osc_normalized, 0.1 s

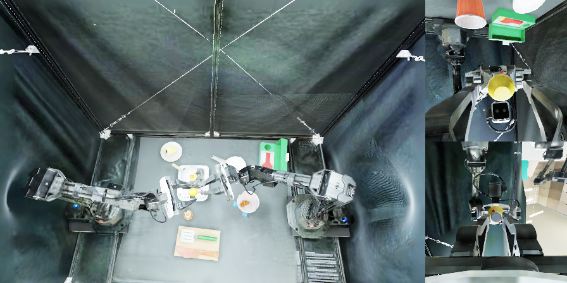R 51 38 284, -34 94 0, -94 -34 2, 17. L 38 74 293, 28 -81 -51, 94 34 -1, 52. Camera -206 16 1263, 43 -2 -90, 2 -100 3

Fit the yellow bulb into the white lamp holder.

[-0.002, 0.000, 0.001, 0.000, 0.000, 0.000, 1.00, 0.000, 0.000, 0.000, 0.000, 0.000, 0.000, 0.69]
